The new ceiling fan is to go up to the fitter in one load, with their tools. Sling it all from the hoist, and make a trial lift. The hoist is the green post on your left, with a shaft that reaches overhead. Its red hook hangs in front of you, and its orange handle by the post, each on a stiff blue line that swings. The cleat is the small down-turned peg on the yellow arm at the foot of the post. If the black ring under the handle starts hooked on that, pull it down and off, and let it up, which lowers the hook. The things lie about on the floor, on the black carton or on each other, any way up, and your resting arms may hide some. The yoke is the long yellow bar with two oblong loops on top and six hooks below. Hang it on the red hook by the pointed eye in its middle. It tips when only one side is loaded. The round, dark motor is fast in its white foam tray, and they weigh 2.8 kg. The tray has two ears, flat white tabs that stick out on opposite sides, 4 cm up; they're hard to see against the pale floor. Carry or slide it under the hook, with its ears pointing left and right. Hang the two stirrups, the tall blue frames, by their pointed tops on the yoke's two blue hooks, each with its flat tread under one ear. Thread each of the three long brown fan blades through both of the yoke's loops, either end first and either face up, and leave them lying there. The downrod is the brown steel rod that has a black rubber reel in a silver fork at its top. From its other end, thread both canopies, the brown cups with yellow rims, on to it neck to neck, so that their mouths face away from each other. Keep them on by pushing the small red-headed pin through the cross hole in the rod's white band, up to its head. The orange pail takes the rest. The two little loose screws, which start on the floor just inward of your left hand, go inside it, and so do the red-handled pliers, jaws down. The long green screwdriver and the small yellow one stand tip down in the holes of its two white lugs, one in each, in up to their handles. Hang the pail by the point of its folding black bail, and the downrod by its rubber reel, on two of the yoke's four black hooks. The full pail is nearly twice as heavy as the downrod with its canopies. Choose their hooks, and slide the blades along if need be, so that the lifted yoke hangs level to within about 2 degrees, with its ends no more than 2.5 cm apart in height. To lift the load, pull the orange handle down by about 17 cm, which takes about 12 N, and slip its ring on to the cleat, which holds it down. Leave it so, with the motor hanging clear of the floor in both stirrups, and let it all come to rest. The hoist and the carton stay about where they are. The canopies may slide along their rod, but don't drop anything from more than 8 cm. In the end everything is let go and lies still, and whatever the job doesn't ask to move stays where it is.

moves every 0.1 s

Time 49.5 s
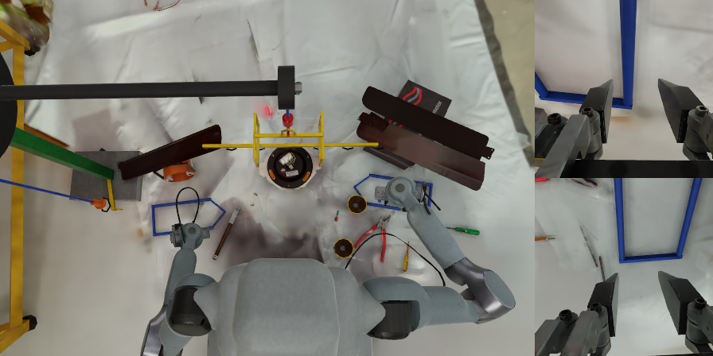C579 R617849297541591502513492599035e629755220 L377882267453588506513513402037e411777182

R523484492499503492500e503496496
R518487493499502494500e502496497
R513490495499502495500e500500497
R507494497499502496500e496506498
